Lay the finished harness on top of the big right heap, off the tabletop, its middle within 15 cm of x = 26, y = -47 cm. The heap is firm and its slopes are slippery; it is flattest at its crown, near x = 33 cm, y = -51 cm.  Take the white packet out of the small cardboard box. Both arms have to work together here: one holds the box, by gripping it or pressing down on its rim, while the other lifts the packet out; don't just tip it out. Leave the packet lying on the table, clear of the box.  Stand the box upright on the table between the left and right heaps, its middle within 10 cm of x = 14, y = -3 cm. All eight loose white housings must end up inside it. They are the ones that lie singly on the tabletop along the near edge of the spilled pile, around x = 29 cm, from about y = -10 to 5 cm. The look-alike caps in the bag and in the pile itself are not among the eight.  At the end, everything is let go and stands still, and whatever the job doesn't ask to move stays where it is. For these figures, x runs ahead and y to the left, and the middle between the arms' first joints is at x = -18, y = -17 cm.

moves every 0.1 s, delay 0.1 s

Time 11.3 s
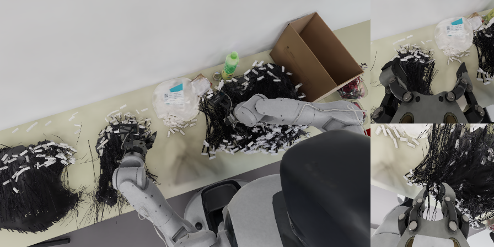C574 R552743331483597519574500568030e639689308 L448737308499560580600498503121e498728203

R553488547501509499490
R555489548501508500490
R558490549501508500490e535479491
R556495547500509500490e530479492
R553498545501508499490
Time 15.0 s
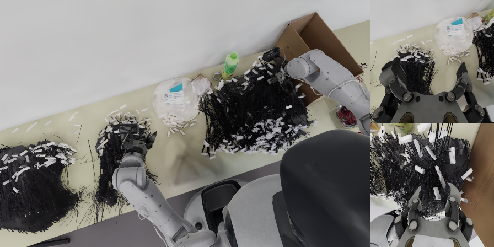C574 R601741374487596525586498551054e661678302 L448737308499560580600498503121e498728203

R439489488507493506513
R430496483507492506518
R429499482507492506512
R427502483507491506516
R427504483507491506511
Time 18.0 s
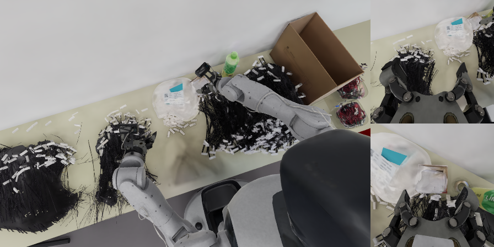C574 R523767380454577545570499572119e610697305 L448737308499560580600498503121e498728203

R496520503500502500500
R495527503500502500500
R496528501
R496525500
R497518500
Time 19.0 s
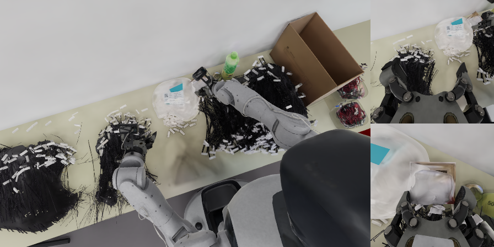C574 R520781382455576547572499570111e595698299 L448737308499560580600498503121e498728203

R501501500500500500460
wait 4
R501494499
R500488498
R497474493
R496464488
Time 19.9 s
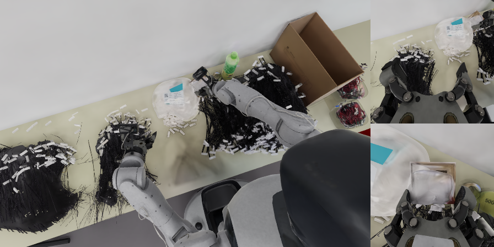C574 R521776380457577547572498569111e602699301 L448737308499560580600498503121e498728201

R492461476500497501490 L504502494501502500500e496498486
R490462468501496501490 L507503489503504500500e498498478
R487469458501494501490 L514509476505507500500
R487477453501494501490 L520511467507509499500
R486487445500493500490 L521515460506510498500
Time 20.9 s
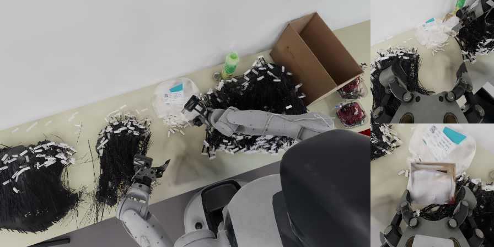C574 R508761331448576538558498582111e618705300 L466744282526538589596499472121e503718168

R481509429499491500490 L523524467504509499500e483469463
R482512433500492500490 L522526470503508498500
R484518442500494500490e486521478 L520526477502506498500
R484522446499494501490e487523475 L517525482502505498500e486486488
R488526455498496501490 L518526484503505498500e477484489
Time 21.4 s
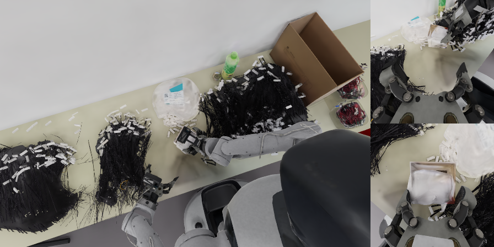C574 R500769300444577531547499588111e613713293 L476755270538529588592501460121e498707156

R490527463500497500490 L520530481502506498500
R494523478 L515524486501504498500
R495519487 L509516491e480490498
R497512497e500510487 L504507497e477488497
R498508498e501508489 L505504496
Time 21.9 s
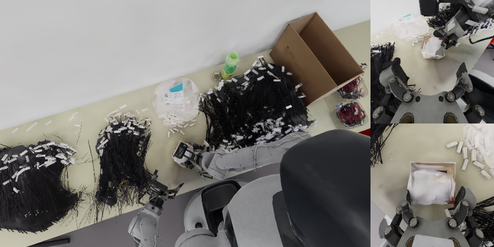C574 R498780290443576530545498589111e610718286 L482764265543526587590501456121e490703153

R498503498499500501514 L502501498
R500502499499500500510
R501502499499500499508
hold
hold
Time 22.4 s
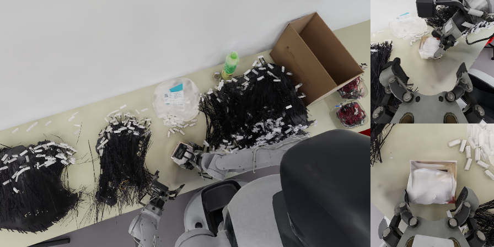C574 R498781290443577530545499589119e609720284 L482765264543526586589500455121e487701153

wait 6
R500495500499500498500
R500491499498500495500
R498480500495499490500 L502505504e488498503
R499472499492498484500 L504509508e486501506
R495472503492498483470 L509517513
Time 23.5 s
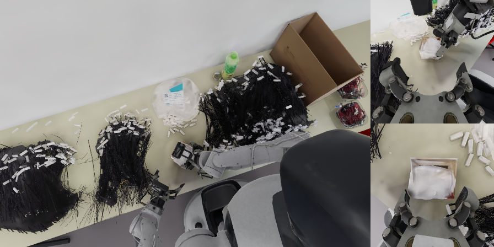C574 R500776288457588521544500590119e603715287 L483766265543526586590500455121e486702155

R494480503493497482470e461474507 L510521519
R495489503495498486465 L511523522
R494493501496499490480 L511523522
R498498501498499495490 L508518517e497514518
R497498501 L506512513e496509513
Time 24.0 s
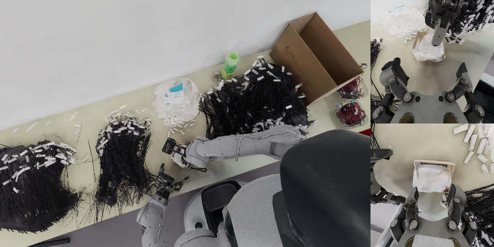C574 R498771289478597511540499592074e590706291 L488777275543526586590500455121e485709162

Re498492506 L503506506
Re498492506 L500502502
R501500504
R501501502
hold
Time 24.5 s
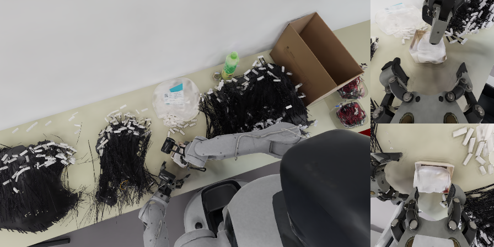C574 R498770289477597511540499592074e589704292 L489778276543526586589500455121e484710164

hold
hold
hold
hold
hold
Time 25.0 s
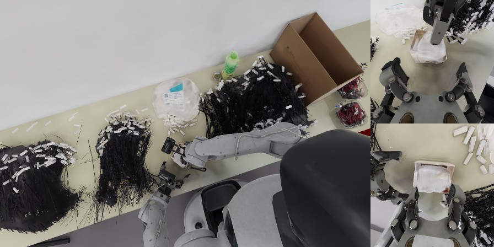C574 R498771289478597511540499592074e589704292 L489778276543526586589500455121e484711165

hold
L502501506
L504502511
L508503518
L510505522
L508503520
L506503516
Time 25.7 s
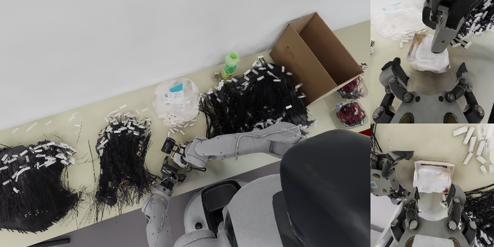C574 R498771289478597511540499592074e589703292 L492780285543526586589500455121e486714169

L503502508500501500460
L501501502500501500460
L500501500500500500460
L501501499500500500460
L501501499500500500460
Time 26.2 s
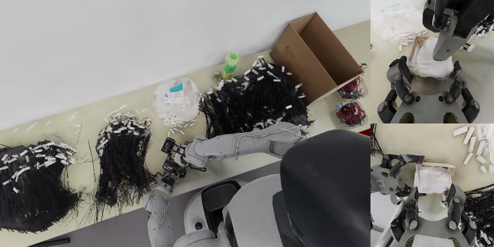C574 R498771289478597511540499592074e589703292 L493780287544525586589500455099e486716171

L500501499499500500460
hold
hold
hold
hold
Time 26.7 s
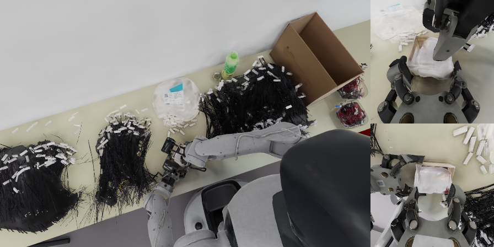C574 R498771289478597511540499592074e590704292 L493780287544526586589500455099e486716171

R502503500
R504506499
R505508499
R504508498
R502508499e500497503
R502508499e499496503
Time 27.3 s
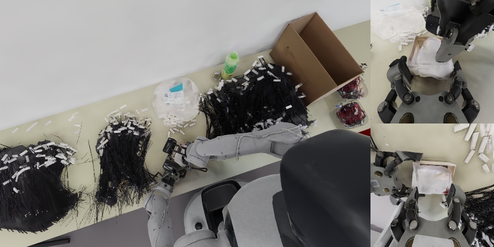C574 R499774288477597510540500592074e591704292 L493780287544526586589500455099e486716171

R502506503
R501507502
R501508501
R502509499
R502509499
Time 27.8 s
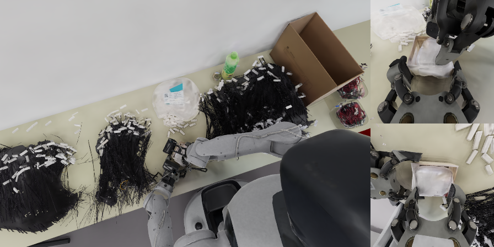C574 R499776289477597511540499592074e590704292 L493780287544526586589500455099e486716171

R502510499
R502508499
R502506498
R503505497
R503505497
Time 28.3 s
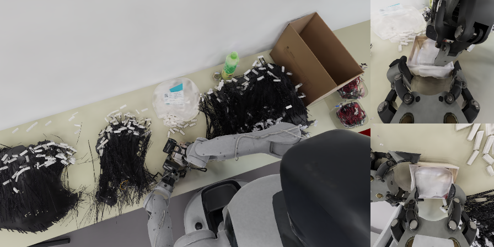C574 R499777290477597512540499592075e590704292 L493780287544526586589500455099e486716171

R503505498
R503505498
R503505497
R503505497
R503505498499500499481
R503505498499500499481
R503505497499500499483
R503505497499500499485
R503505497499500499485
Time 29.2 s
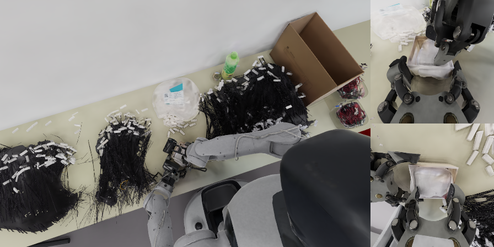C574 R499777290476596512540499591071e590704292 L493780287544526586589500455099e486716171

R500500500500500500485
hold
R501500500
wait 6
R500498500
R500496500
R500487500
R500479500
R500469500
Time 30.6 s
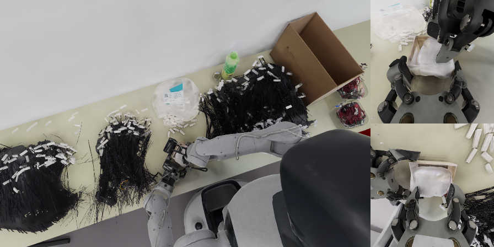C574 R500773290478597511541499591071e592703294 L493780287544526586589500455099e486716171

R501463500
R512466498
R524473496e521484522
R543485493e536488524
R556492493
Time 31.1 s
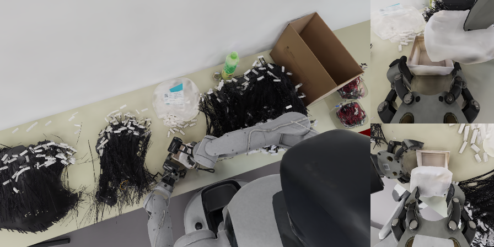C574 R510759287477597511541499591071e601698301 L493780287544526586589500455099e486716171

R563502489
R563508489
R555518489
R547525491499501499490
R535528492 L500500500500500500522
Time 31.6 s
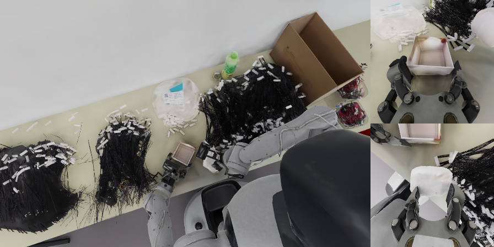C574 R539765281477597511541499591071e623699305 L493780287544526586589500455099e486716171

R526528494 L500500500500500500522
R514524496 L501499501501500500518
R506521497 L501497502
R500514499 L500498502
R500509499 L500498502
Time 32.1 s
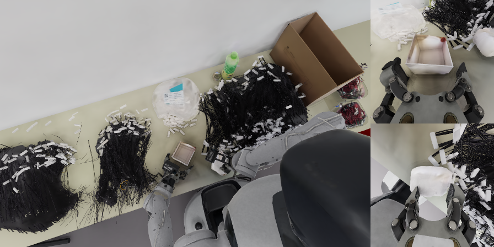C574 R546777280478597511542499591071e631703302 L493781286544526586589500455120e486716171

R499504500500500500520 L500498502
R499501500500500500520e500505496
R499500500500500500514e500505496
hold
hold
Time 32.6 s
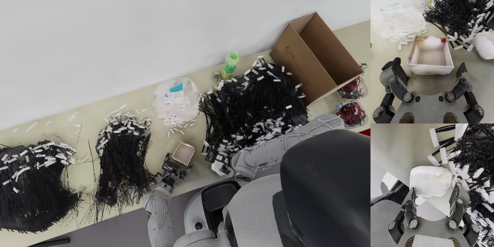C574 R546778280478597511542499591089e632705301 L493781287544526586589500455120e486716171

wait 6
R500494500
R500487500
R500473504501500502500 L499494498496500502500
R502463508502499503500 L498487497493500503500
R507457518503499506500 L495472493487501506500
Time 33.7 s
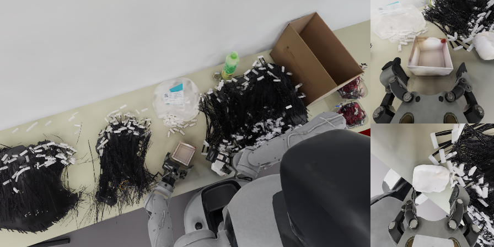C574 R546768280477597511541499591089e636701302 L493778287543531585589500455120e486714169

R510455526504500508500 L493462489481501510500
R516455535505501511500 L492456492480500511500
R517456539506500513500e557482488 L493460494479500510500e481487494
R518461543507501514500 L493470502476498510488e471497514
R516465542507501514500 L494479508474496510488
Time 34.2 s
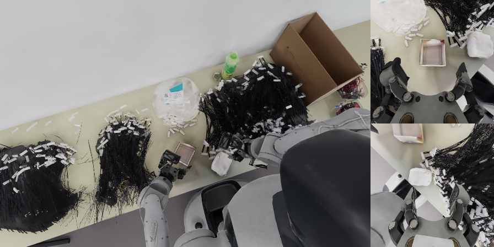C574 R552746297456588519539500592089e655691300 L488762283532570564591497458116e480710168

R513470543506500514500 L495483513473495509482
R509473544507500515500 L495484516472495509488
R508478544507501515500 L494484519473496509483
R506481543506501515500 L493485520474496509488e421452589
R506488533504501510500 L489489515479497509482e425430575
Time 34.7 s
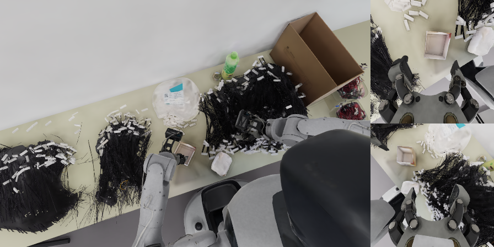C574 R554732317432569527536499593089e673683291 L488756289517596523595490472089e462708197

R506493523503501506500 L483493508482497510488e450433562
R502496510501500503500 L485494507485497509493
R502500503 L490494508486497507500
L490492510479496507489
L487489514474494509489
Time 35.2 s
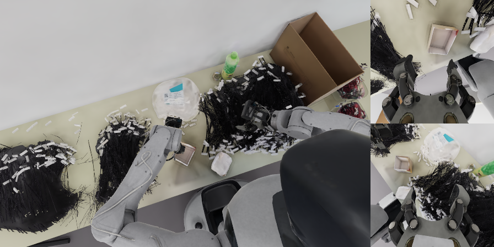C574 R555730323429564529537499593089e676681288 L485754291506599490598492481073e446682228

L482496524481494510481e521447569
L478506531490495509486e525474549
L482525535504497504478
L485538539515498500484
L486544533516499498477
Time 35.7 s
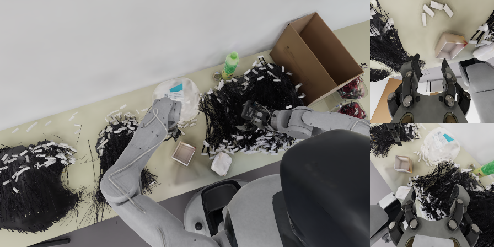C574 R555730323429564529537499593089e676681288 L477761308498599485599500488041e452670250

L489545529515500498485
L494541517509500499492
L497537506503499499500
L499527501
L499519497
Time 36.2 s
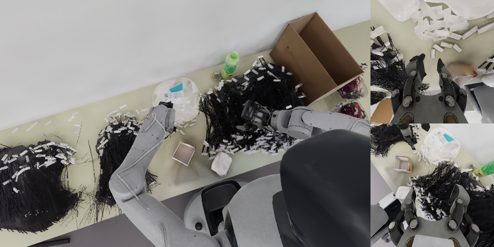C574 R555730323429564529537499593089e676681288 L474780317500600500599500488027e455679250

L500509498
L500504498
L499501499
hold
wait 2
L501503499500500500489
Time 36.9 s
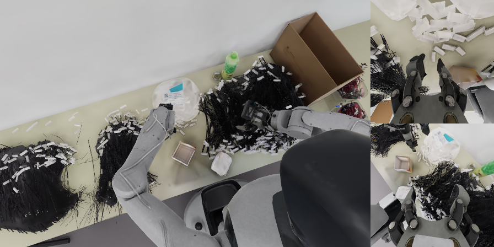C574 R555730323429564529537499593089e676681288 L474782316500600500599500488027e456681250

L502505498500501500489
L502506498500501500493
L502505498
L502505498
L502506498
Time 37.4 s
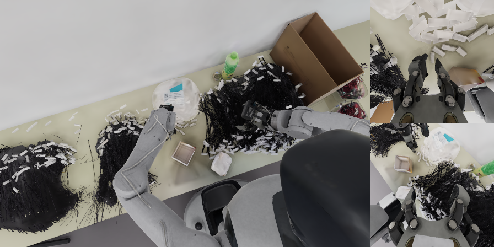C574 R555730323429564529537499593089e676681288 L474784315500600500599500487016e457682250

L502506499
L501506499
L501505499500501500500
L500505499
L500505500
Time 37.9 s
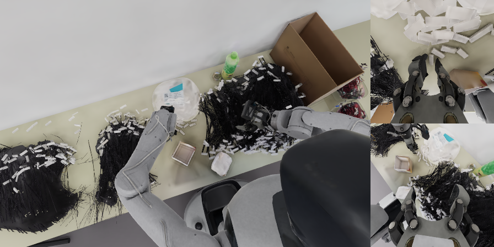C574 R555730323429564529537499593089e676681288 L475787315501600500599500487016e457683250

L501505500
L500500500
L500500500
L500500500
L500499499
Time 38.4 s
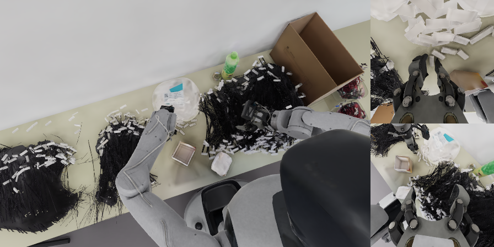C574 R555730323429564529537499593089e676681288 L475787316501600500599500487015e458683250

L500498499
L500498499
hold
L499499499
hold
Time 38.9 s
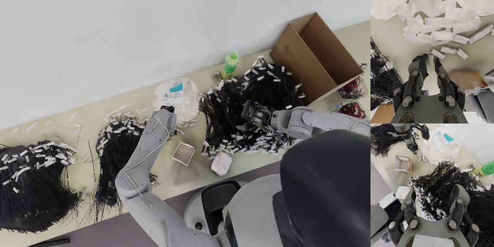C574 R555730323429564529537499593089e676681288 L475787315501600500599499486015e458683250

L500500499
L500500500500500500491
L500500500500500500491
hold
hold
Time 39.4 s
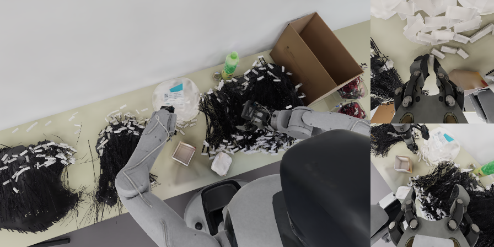C574 R555730323429564529537499593089e676681288 L475787315500600500599500486009e457682250

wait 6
L501491499
L502482498500499500500
L509468491500493500500
L517458483501489500500
L527462475501486499500
